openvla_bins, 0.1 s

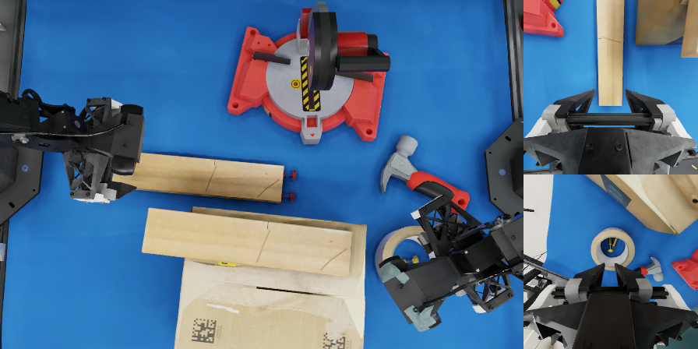R 260 119 679, 2 22 97, -50 -84 20, 20. L -208 -17 749, 40 23 89, -9 97 -21, 67. Camera 784, 1 -23 -97

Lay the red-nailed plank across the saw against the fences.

128 128 128 128 128 128 72 127 128 130 128 127 128 255
